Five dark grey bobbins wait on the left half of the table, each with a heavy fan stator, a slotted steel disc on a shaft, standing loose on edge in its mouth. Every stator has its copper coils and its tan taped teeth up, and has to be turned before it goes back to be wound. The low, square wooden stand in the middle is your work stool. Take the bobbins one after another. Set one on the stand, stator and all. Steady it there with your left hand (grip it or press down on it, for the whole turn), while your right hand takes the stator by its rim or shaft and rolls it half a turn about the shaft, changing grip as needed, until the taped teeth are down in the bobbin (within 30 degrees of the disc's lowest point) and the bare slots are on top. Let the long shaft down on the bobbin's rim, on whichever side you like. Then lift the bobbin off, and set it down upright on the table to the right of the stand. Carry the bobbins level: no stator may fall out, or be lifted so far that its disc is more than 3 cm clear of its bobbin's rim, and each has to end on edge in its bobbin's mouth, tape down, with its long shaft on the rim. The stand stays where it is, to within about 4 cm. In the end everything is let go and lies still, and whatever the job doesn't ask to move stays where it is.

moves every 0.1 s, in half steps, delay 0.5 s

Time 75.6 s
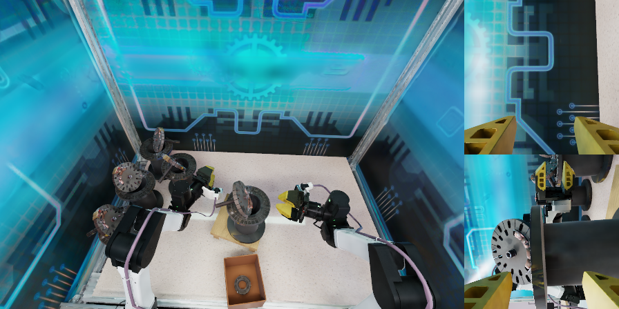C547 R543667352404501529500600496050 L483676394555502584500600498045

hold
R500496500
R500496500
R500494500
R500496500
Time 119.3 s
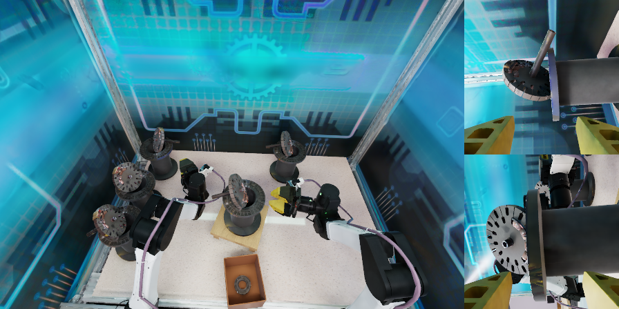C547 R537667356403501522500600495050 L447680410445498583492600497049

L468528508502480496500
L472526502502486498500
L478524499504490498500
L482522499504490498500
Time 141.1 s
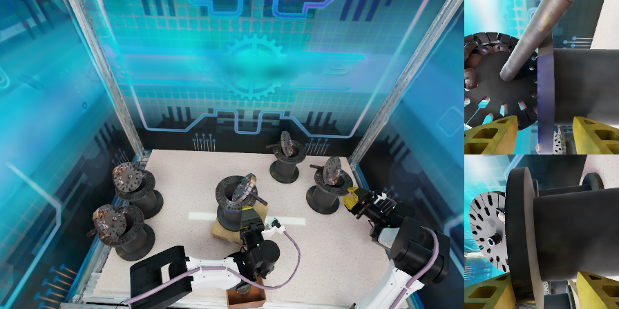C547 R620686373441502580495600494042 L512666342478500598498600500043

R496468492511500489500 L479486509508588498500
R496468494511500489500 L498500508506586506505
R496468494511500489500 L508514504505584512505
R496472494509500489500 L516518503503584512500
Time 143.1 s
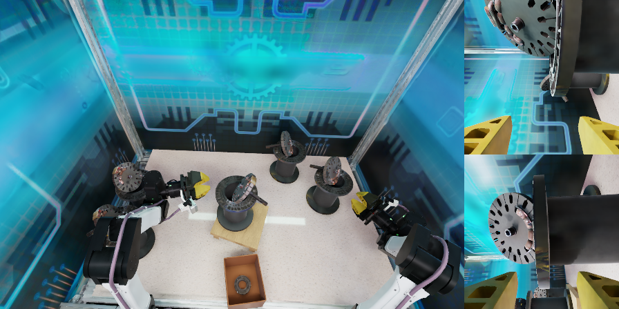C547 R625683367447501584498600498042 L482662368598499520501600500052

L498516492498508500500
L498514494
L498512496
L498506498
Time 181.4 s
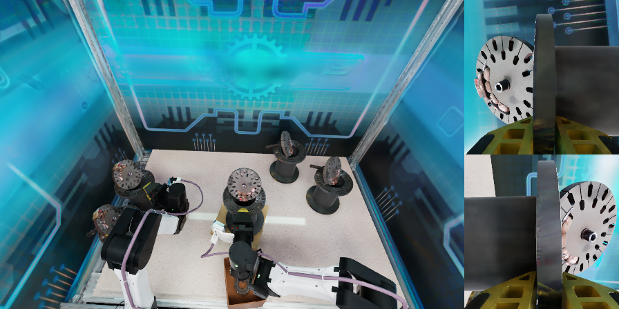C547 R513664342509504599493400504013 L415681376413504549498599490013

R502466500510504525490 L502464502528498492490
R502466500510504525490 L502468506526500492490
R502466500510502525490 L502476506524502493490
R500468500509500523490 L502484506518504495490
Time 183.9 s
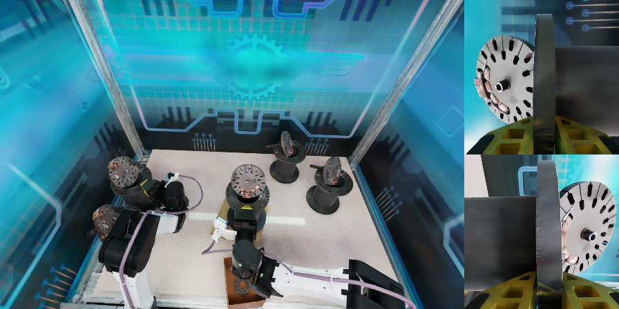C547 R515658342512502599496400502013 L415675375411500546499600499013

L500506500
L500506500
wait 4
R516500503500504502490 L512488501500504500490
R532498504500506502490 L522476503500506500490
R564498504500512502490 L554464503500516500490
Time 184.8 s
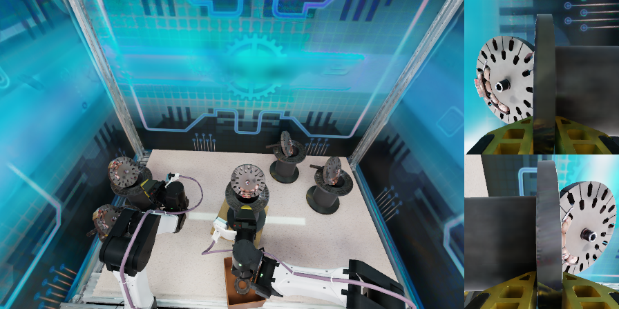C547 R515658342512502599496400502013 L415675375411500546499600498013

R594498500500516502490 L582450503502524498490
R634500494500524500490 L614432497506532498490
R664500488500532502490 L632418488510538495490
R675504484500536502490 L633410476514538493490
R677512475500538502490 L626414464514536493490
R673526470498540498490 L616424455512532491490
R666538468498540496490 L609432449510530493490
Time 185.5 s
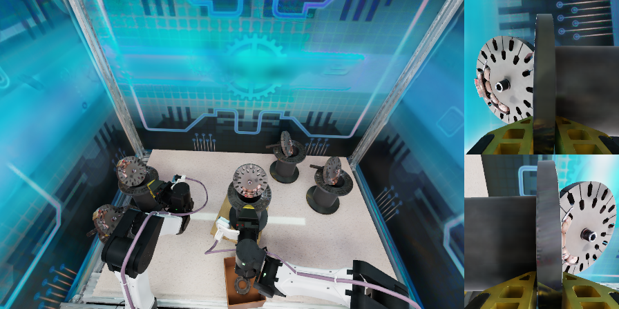C547 R519658342512502599495400502013 L423676376416502554497600492013

R661548470496540494490 L607440442508530494490
R657554471494542492490 L605442440508530492490
R653556473494544492490 L602444434508530492490
R647556473494546492490 L600444430509530489490
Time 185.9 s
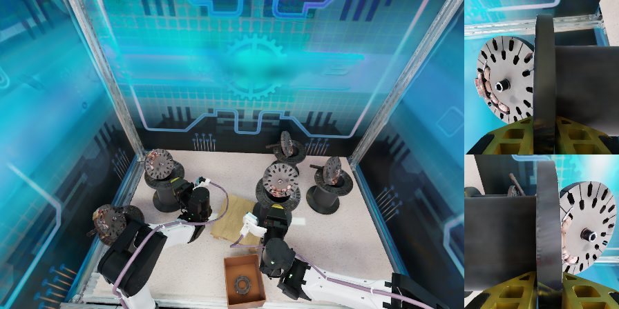C547 R542656341526500597499400501013 L448669375433502574496600494013

R635560476492548492490 L600444428509528487490
R623560479490546493490 L600446426509528487490
R611560481490544493490 L596446426509526487490
R603562486490542493490 L592448428507526486490
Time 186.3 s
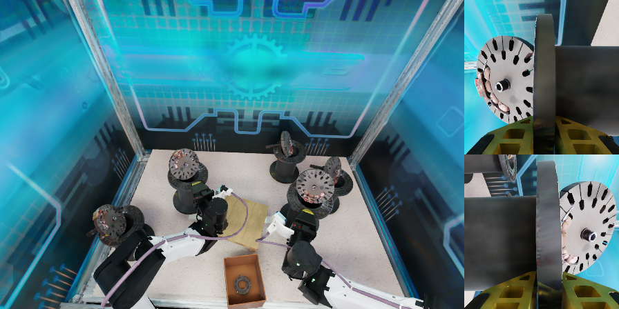C547 R567659337545500589501400500013 L470665368451502587494600494013

R598568490488544493490 L578454437507520486490
R592574495483544491490 L569458446505516488490
R584576495479538491490 L554468457505510486490
R576570495479534491490 L546478463503506490490
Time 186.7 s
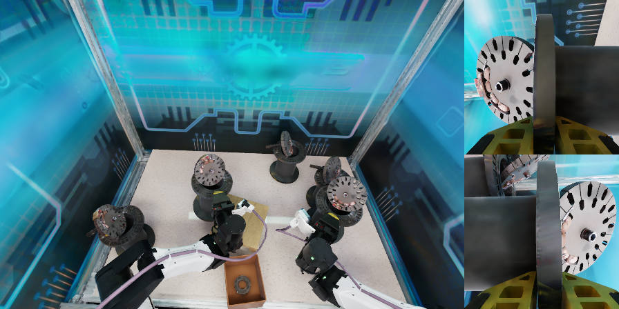C547 R588662335567500575501400498013 L490663357472502596492600496013

R564560498482530493490 L533492476504502492490
R556556501484526495490 L521500483502498492490
R544546501484520495490 L508502492504494492490
R536540504486516497490 L496500496503492488490
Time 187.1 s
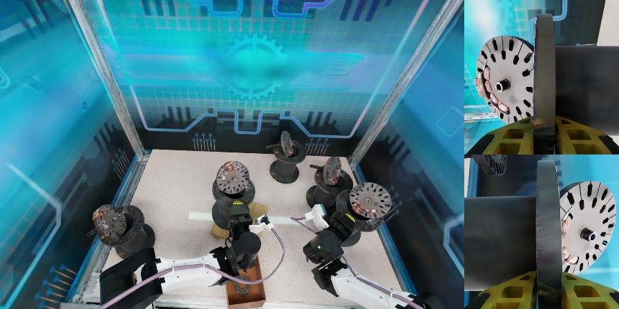C547 R603667335583499556503400495013 L507660347490501599494600498013

R524536501486512497490 L490498499505490486490
R518540499484508495490 L488500499505490486490
R512548497482506495490 L486502499505490484490
R512554495480504495490 L484506497503490488490
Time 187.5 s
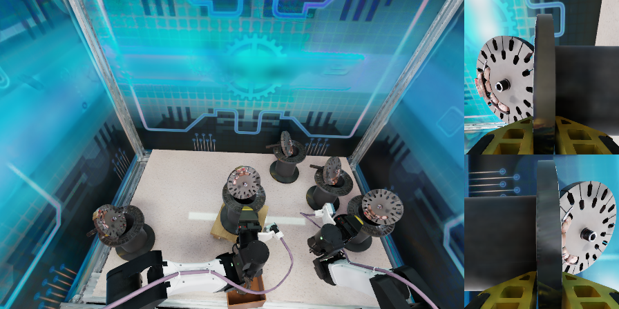C547 R613672335591500542501400497013 L513662342496502600492600498013

R510554493478504495490 L482508497503490490490
R510554491478502495490 L482510497503490490490
R510556491478502495490 L482514495503490490490
R508556492478500495490 L480518495502492492490
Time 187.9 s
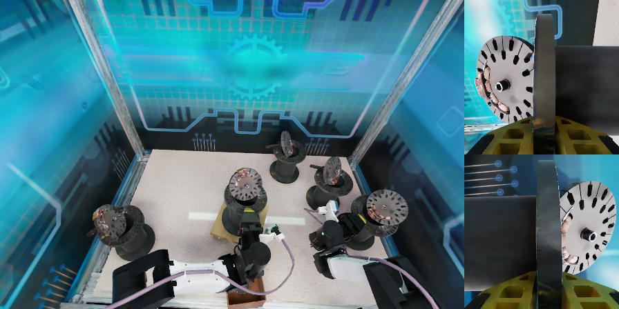C547 R616673336593499536502400494013 L515664343496502600493600498013

R509556489478500495490 L480520495502492496490
R509554487478500495490 L480522495500492496490
R509550487482500495490 L482520495500492498490
R509548485482500495490 L482520495
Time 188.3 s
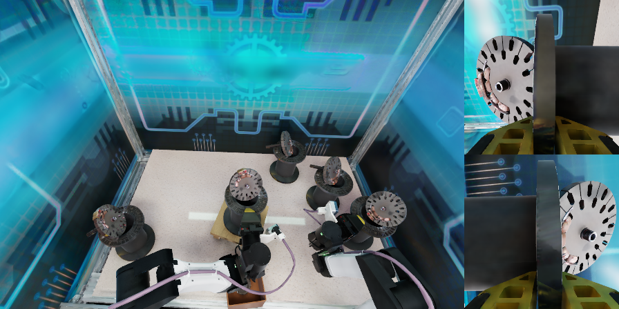C547 R616676337594499535502400494013 L515665343496501600496600499013

R509540485486500497490 L482520495
R511530483490500497490 L482520495
R511526481492500498490 L484518495
R511524481494500498490 L484518495
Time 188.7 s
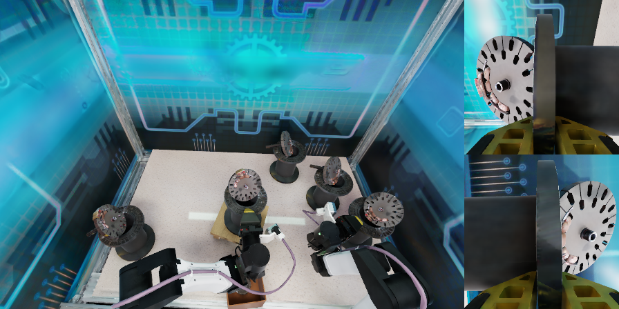C547 R616679337594500535501400497013 L515665343495500600498600500013

R511526481494500498490 L486518495
R509524481494500498490 L488516497
R507520484 L490516499498496506490
R503510490 L492516498498498508490
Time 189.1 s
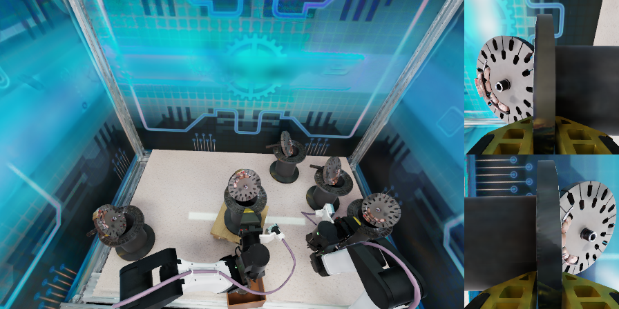C547 R616681338594500535500400501013 L515665343494500600499600500013

R504510492 L494514498498498508490
R502508494 L494514498496498508490
R502508496 L496514500496498508490
R502506498494500498490 L496514500496498508490
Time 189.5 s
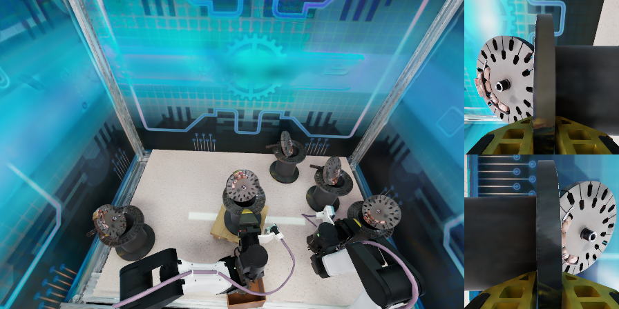C547 R617683337594501535500400502013 L514666342493499600502600501013

R502506498494500498490 L496514500496498508490
R502506498494500498490 L496514500496498508490
R502506498494502498490 L496514500496498508490
R500506498 L496512500498498506490
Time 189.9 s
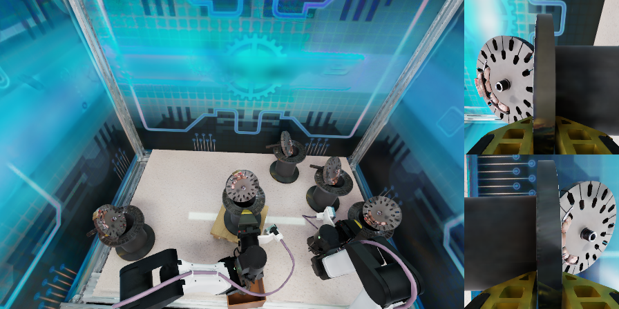C547 R617683336594500535500400500013 L513666342494499600502600501013

R500506498 L496512500498498506490
R502506498 L496512500498498506490
R502506498 L496512500498498506490
R500506498 L496512500498498506490
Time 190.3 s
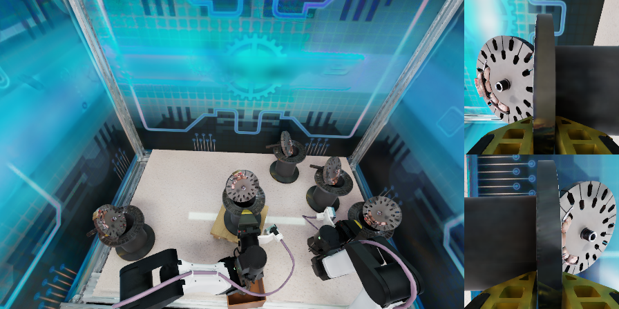C547 R617683336593500536500400500013 L513666342494499600502600501013

R500506498 L496512500498498506490
R502506498 L496512500498498506490
R500506500 L496512500498498506490
R500506500 L496510500498498506490
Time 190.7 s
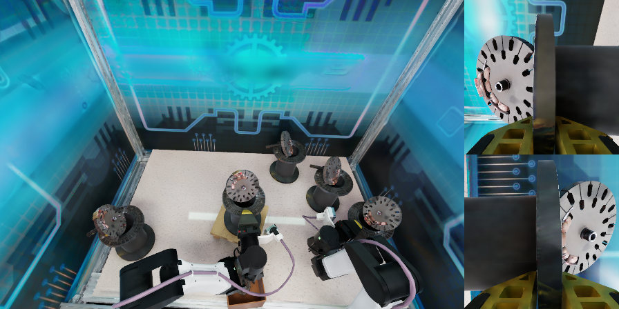C547 R617683336593500536500400500013 L513666342494499600502600501013

R500506500 L498510500
R500504500 L498510498
R500506500 L498510500
R500506500 L496510500
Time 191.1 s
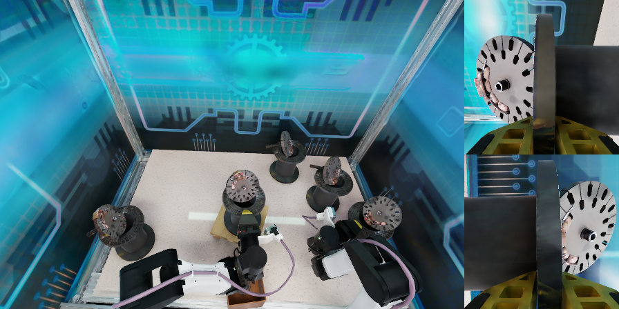C547 R617683336593500536500400500013 L513666342494499600501600501013

R500504500 L496510500
R500504500 L498510500
R500504500 L498510498
R500504500 L498510500
R500504500 L498510500
R500504500494500500530 L496508500
R500504500494500500530 L498510500
R500502500496500500523 L498510498
L498508498
R498494500506500502500 L498510500
R498494500508500502500 L496510500
R480494495506490502500 L496510500
R461494488506480502500 L498510500
R443494483514470507500 L498510500
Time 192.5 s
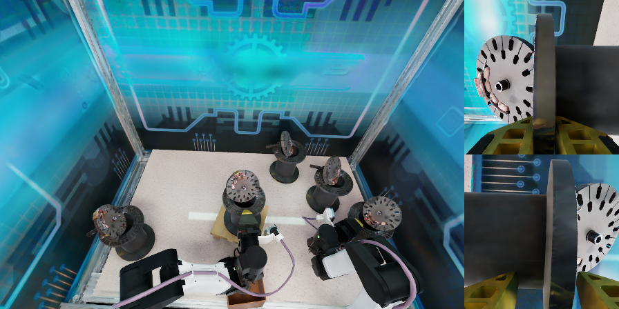C547 R617685336594501535499400506041 L514666342494499600501600501013

R429498482519464511500 L498510500
R428490496538462526500 L498508500
R428486510548460539500 L498510500
R425478520557458553500 L498510500
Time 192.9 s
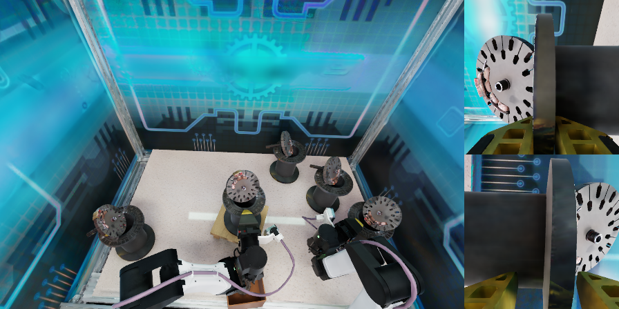C547 R617684335593501536499400505041 L514666342494499600501600501013

R416480529558456561500 L498508500
R404476538554454569500 L498508500
R398474538550454573500 L498508498
R394472532545458579500 L498510498
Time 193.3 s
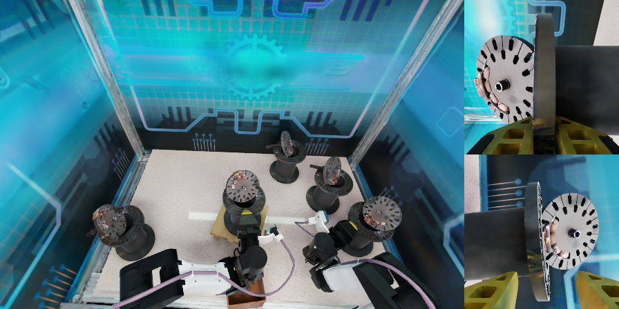C547 R607680334586501550508401488041 L514666342494499600501600501013

R389472529541460586500 L498508500
R385472525533464590500 L496508500
R385470519530468594500 L496508500
R381470513524472599500 L498508500
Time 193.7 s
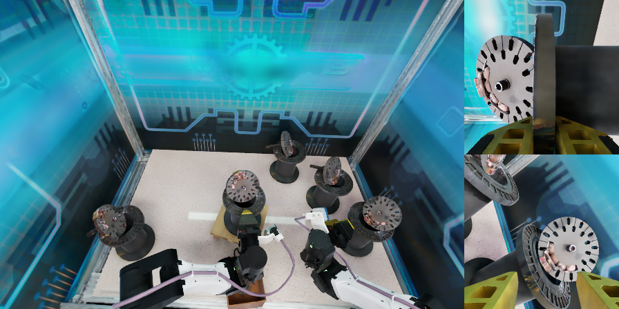C547 R596671337574505567542419459041 L514666342494499600501600501013

R378472509520476601500 L498510500
R372480506510480604500 L498508500
R366488506504482602500 L498508500
R362494502498486602500 L498510500
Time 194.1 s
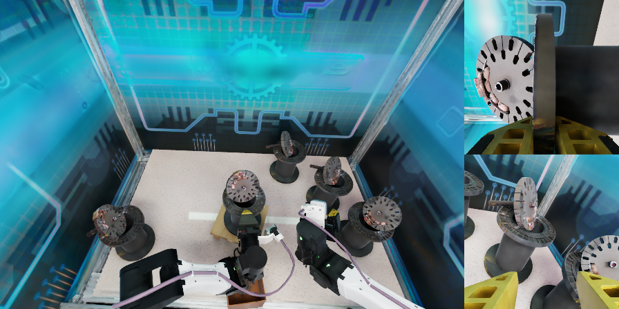C547 R579660342556513582578459453041 L514666342494499600501600501013

R360498498494490605500 L498510500
R354504497488494605500 L498510500
R350510497484496605500 L498508500
R354522497480498599500 L498508500
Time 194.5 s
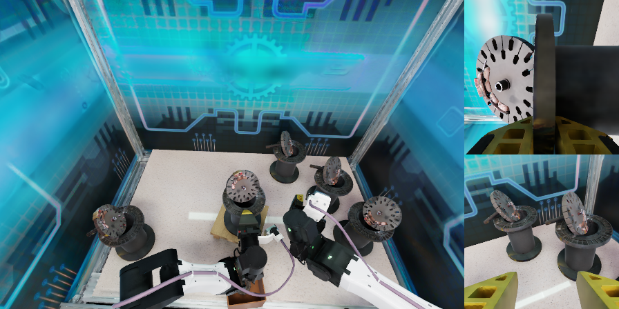C547 R561648344536523590591514461041 L514666342494499600501600501013

R358534496476500596500 L498508500
R376544497475500582500 L498510498
R390548499476500572500 L498508498
R418548501479498553500 L498508500
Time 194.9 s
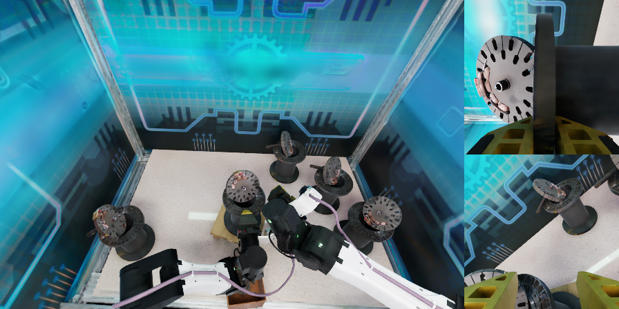C547 R541640345515534593571561466041 L514666342494499600501600501013

R434544504482496541500 L496510500
R448532503489496525500 L496510500
R458524504493494514500 L498510500
R462520504496494506500 L498508500
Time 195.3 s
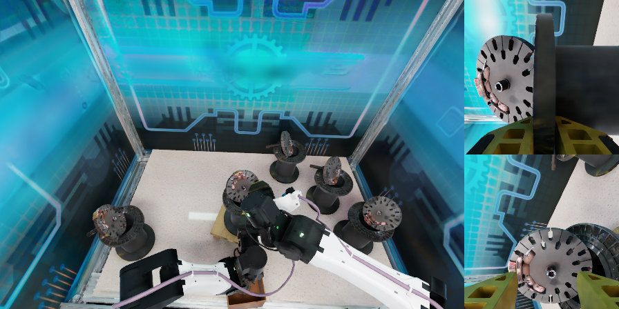C547 R523640346498544590534585460041 L514666342494499600501600501013

R466518506498494504500 L498510500
R468516506498494502500 L498510498
R468516506500494500500 L498510500
R472514506 L498510500
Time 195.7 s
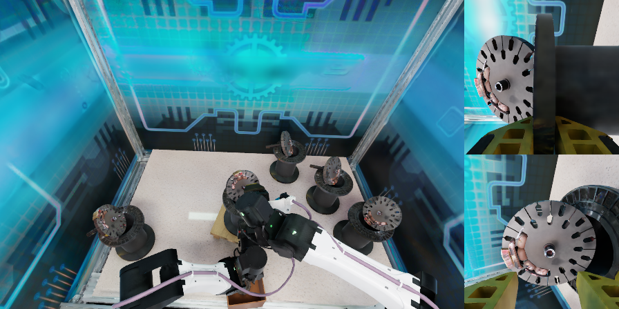C547 R518644345491549587516587453041 L514666342494499600501600501013

R480504503 L496508500
R488498499 L498508500
R494496496 L498510500
R496498496 L498510500
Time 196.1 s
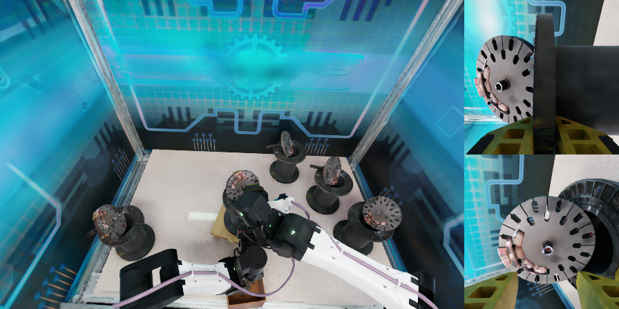C547 R516645346490550586514586452041 L514666342494499600501600501013

L498510500
L498510500
L498508498
L498510500
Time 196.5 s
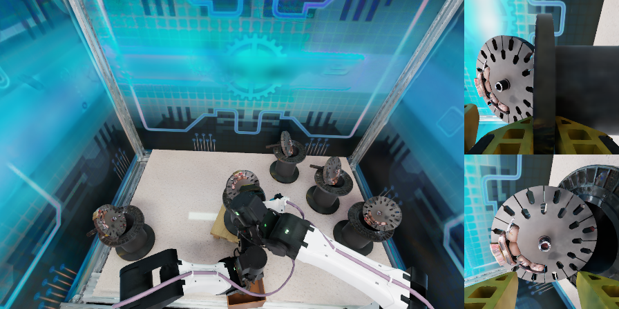C547 R514647347488549586514587452041 L514666342494499600501600501013

R502504508500494498500 L498508500
R503508516502490496500 L496510500
R504516528502486496500 L498508500
R506524538502484496500 L498508500
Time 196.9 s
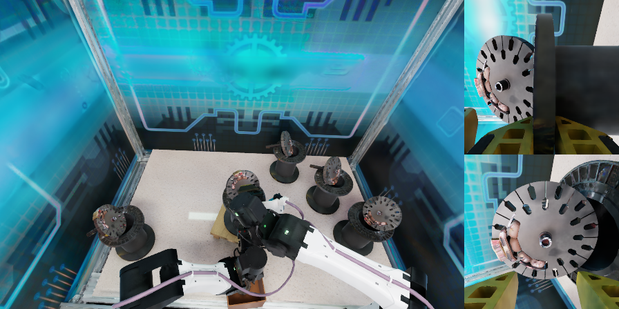C547 R513647346487549586515587453041 L514666342494499600501600501013

R508526542502488496500 L498510498
R504520538502490498500 L498508500
R498516530502494500500 L498510500
R498520526 L496510500
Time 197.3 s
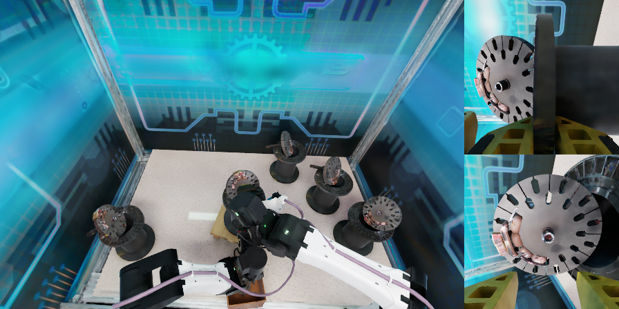C547 R512647347484549586517587454041 L514666342494499600501600501013

R501526520 L498510500
R505524514 L498510500
R509520512 L498508500
R511520509 L498510500
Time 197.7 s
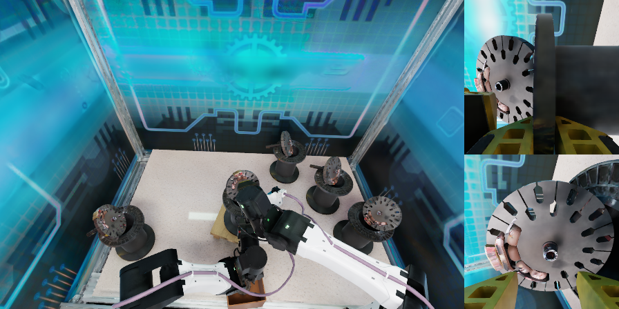C547 R512648352480548585521587456041 L514666342494499600501600501013

R511520509 L498510500
R511520509 L498508498
R510518507 L498508498
R504512506 L498510500
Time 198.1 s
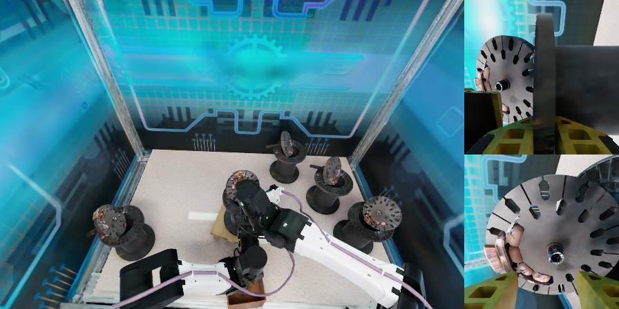C547 R511649353479547585522588457041 L514666342494499600501600501013

R500506502 L496510500
L496510500
L498508500
L498508500
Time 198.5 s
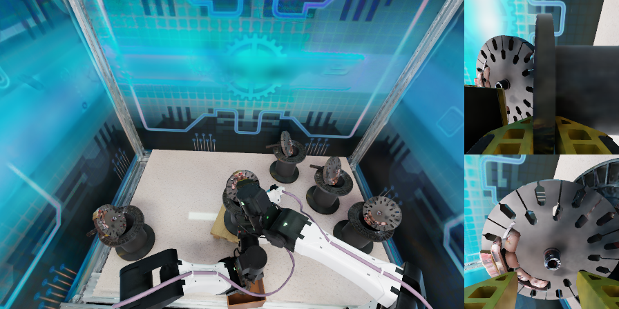C547 R512650354479548585522587456041 L514666342494499600501600501013

L498510500
R498506508 L498510500
R499510514 L498510500
R497512518500500500495 L498508498
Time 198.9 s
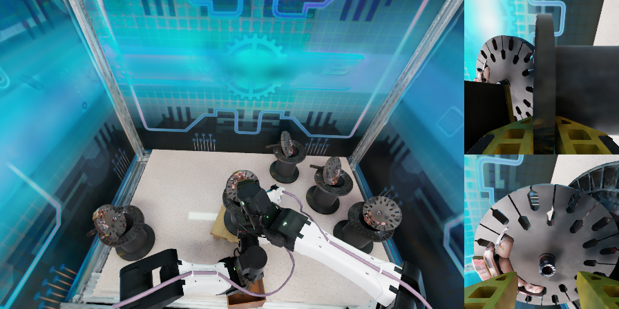C547 R512651355480548585522587456041 L514666342494499600501600501013

R497510516500500500495 L498510498
R497504512500498500489 L498510500
R496500508500498500492 L496508500
R498496506502498500490 L496508500
R500494504502500500494 L498510500
R500496504 L496510500
L498508500
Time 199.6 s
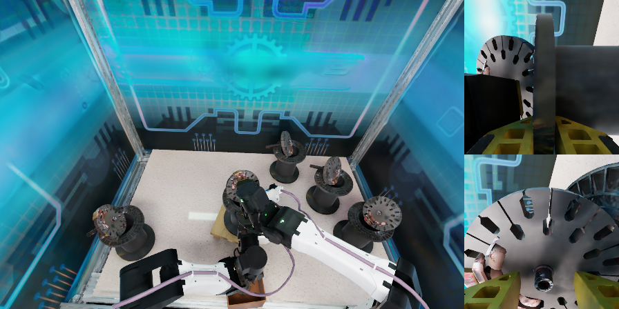C547 R512654357480549585522587455036 L514666342494499600501600501013

L498508500
L498510498
R500498502500500500476 L498508500
R500498502500500500476 L498510500
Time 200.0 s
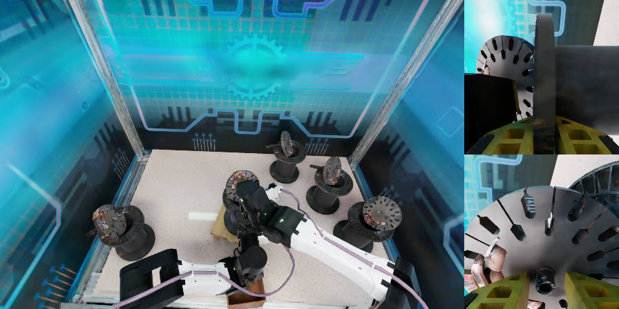C547 R511653358479548585522587456025 L514666342494499600501600501013

R500500502500500500489 L496510500
R500500502500500500488 L498508500
R500500502500500500488 L498508498
R502492496 L498508498
R504484492 L498510500
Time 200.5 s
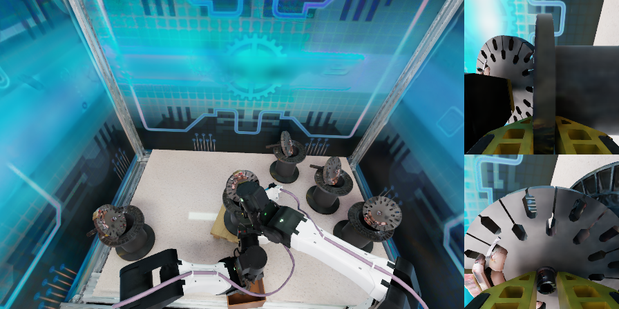C547 R511653358479548585522587456013 L514666342494499600501600501013

R503478488 L496510500
R505470484 L496508500
R505470484 L498508500
R507468482 L498510500
R507470482507492484490 L498508500
R507470484510482467490 L498508500
R507470484518466435490 L498510500
R509470483525452410490 L498508500
R507470484529440388490 L500508500
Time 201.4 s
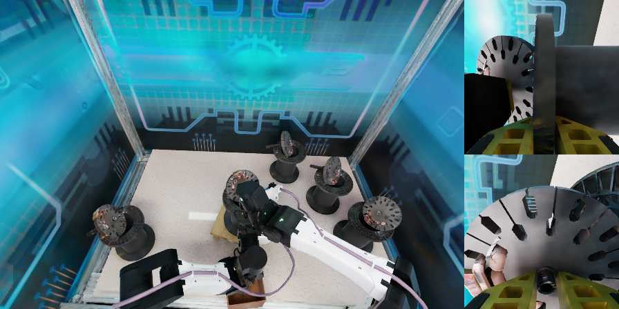C547 R511653358479549585523587456013 L513666342494499600501600501013

R507468484533434376490 L500508500
R507468484536430368490 L500508500
R507466486536428364490 L500508502
R507466486538426362490 L500508502
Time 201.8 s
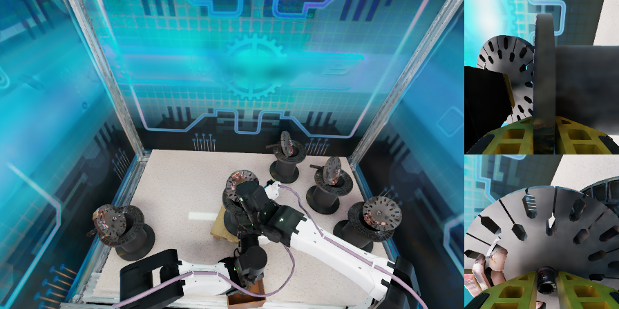C547 R511653358479549585542583462013 L513666342493499600501600501013

R507466488538426362490 L500508502
R507464488540426361490 L500508502
R507464488540426361490 L500508502
R507464488540426361490 L502508502
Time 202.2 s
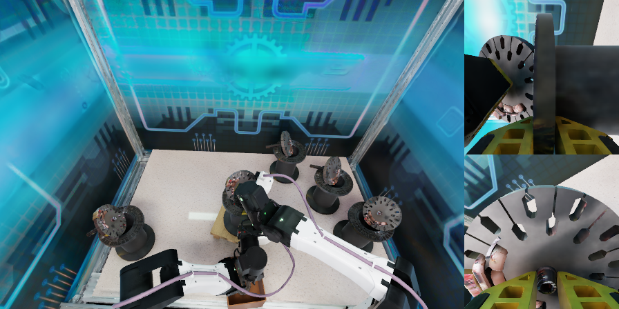C547 R511654357479550584588547494014 L513666342493499600501600501013

R507464488540426363490 L502508502
R507466488538430368490 L502508502
R505466488537432374490 L502508502
R505466488532444396490 L502508502
